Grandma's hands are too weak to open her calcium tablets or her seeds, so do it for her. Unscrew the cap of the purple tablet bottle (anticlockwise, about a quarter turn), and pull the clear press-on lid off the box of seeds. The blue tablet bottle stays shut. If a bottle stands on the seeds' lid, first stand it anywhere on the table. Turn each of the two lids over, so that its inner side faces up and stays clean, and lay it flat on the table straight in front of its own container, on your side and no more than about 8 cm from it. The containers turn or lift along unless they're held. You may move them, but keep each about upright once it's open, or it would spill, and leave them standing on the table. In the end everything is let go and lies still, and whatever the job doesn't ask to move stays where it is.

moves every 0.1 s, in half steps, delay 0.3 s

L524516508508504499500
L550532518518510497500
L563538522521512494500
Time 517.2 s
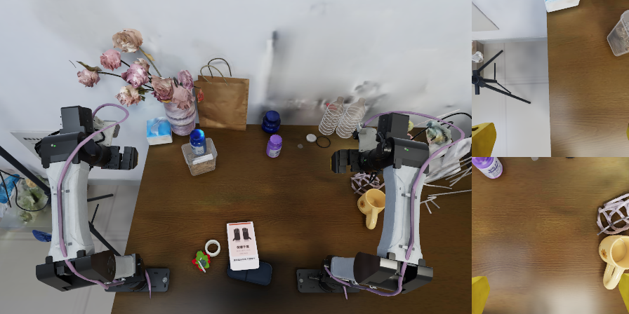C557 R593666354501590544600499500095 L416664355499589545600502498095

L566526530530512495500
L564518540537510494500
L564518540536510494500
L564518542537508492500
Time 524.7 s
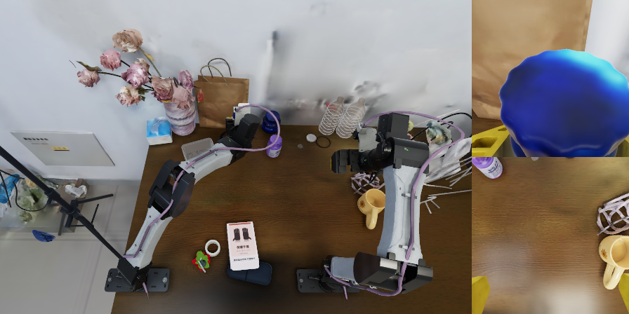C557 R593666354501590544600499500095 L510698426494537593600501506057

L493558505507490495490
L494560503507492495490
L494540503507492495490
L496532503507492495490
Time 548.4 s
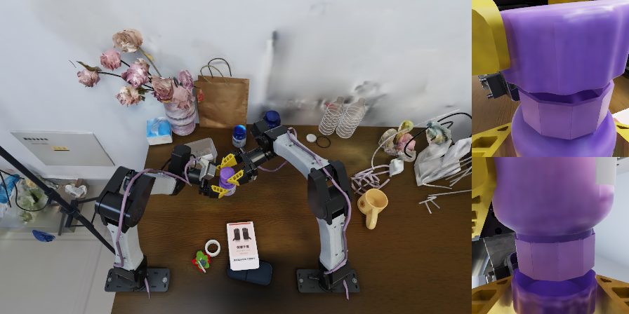C557 R497689356414522455546500411049 L500706358598512484483505402058

R505482495 L502514489490508500490
R505482495 L502512489490508500490
R505482495 L502512489490508500490
R505484495 L502514489490508500490
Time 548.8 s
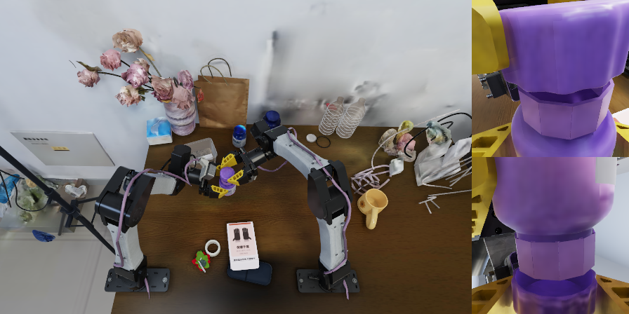C557 R497689356414522455546500411049 L500706358598512484483505402058

R503488495 L502514489490508500490
L502514489490508500490
L502514488488508500490
R500504502 L502514488488508500490
R500504502 L502510489490508500490
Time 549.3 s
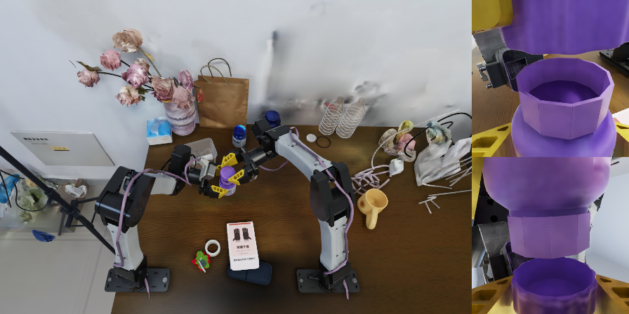C557 R498686355413522455546502411049 L500706358598512484483506402058

L502506489492506499490
L500506490492506499490
L500506490492506499490
L500506488492508499490
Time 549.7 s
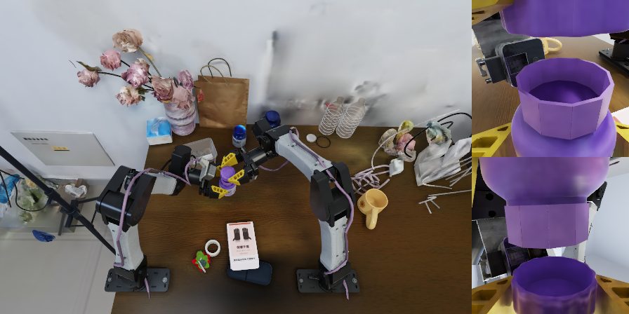C557 R498686355413522455546501411049 L500707358598512484483504401058

L502506488492508499490
L502506488492508499490
L502506488492508499490
L500506490492506499490
L500506490492506499490
L500506488494508499490
R509490503 L506514489494496499490
R515480508 L509522490492484499490
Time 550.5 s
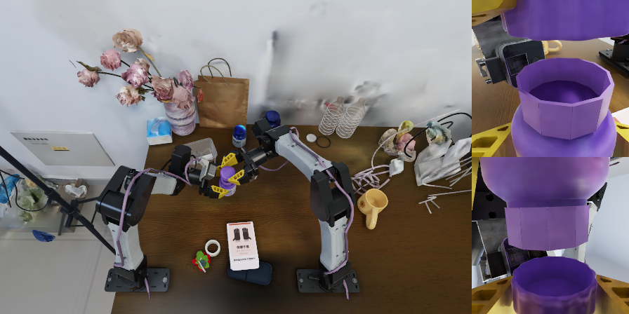C557 R498686355413523455546502411049 L500707358598512484483504401058

R533474515 L513534496492470499490
R546478523 L521536507492462499490
R563496516493508497490 L537530528496454499490
R575510502489514496490 L547522549499448496490
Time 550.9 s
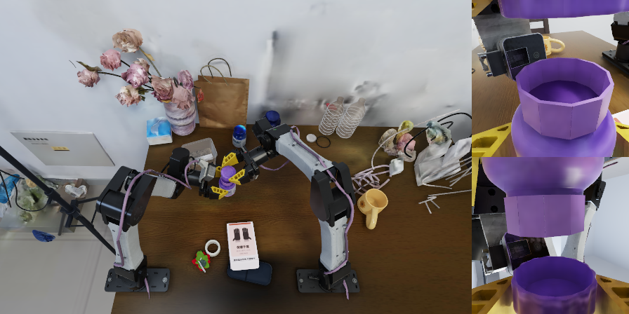C557 R499684355414523455546503411049 L500708357599511488488503401058

R583508486489520496490 L554518568501446496490
R583490478496524499490 L556518578499448496490
R567474479504522501490 L547510575499454496490
R566474485507526503490 L548504581501456496490
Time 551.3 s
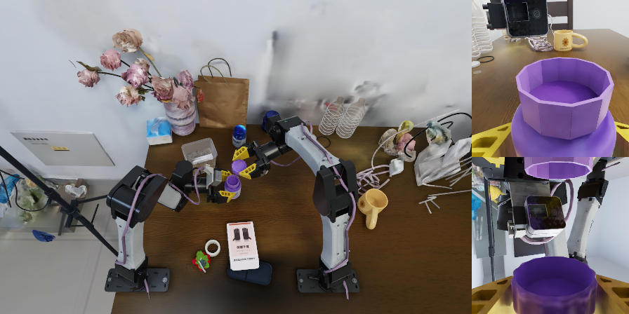C557 R507682359412523459542503409049 L505713358599512504504501400058

R567484489504528501490 L550504583502456498490
R566494493500528500490 L549510575502460498490
R541494501534510509490 L551516575500458498490
R517496505567492513490 L549522577496456501490
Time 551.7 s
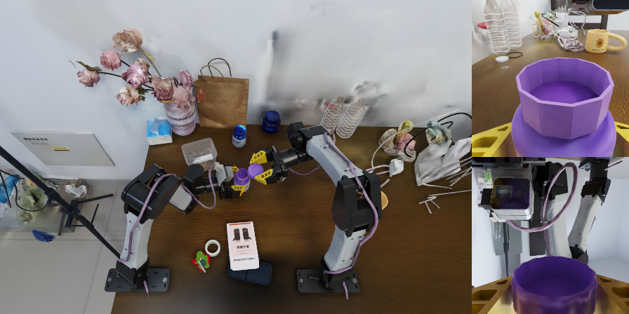C557 R521680354407524473528501404049 L514716369596511526526500404058

R503502506580482515490 L547522573496458501490
R500504502596478516490 L547524573496458501490
R500504502607474519490 L547526575496456501490
R500504502598476516490 L540528566494460501490
